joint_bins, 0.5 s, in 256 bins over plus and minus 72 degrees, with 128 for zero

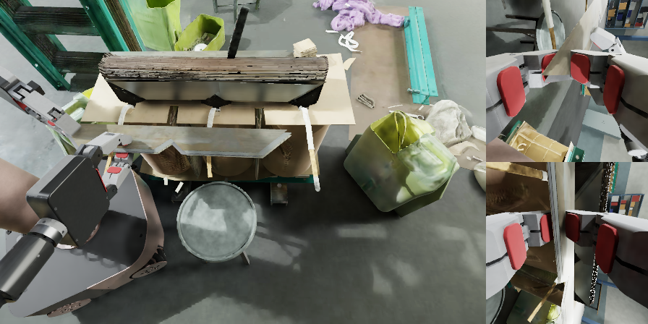R joints -111 71 -144 91 15 3 70, 362 -46 639, 48 78 -40, 26 31 91, 11. L joints -44 -82 134 -106 -32 6 -30, 252 31 631, 52 -74 -42, 24 -35 91, 10. Camera 502 -482 1174, 16 42 -89, 90 -42 -3

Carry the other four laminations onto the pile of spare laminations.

127 126 132 158 119 97 134 24 133 128 123 103 135 150 122 24
